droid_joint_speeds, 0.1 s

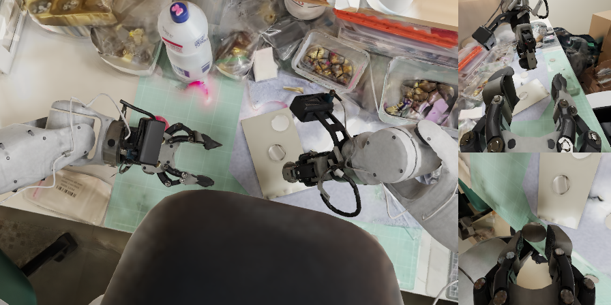R joints -34 -42 19 -102 5 15 61, 336 -75 106, -8 56 -83, 43 -73 -54, 34. L joints 47 -39 -12 -86 76 -30 52, 310 64 178, 0 -100 1, -98 0 -18, 50. Camera 150 4 1100, 19 4 -98, 20 -98 0

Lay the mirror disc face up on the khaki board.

[0.26, -0.33, -0.38, 0.10, -0.58, 0.41, 0.28, 0.84, 0.00, 0.00, 0.00, 0.00, -0.01, 0.00, -0.01, 0.59]
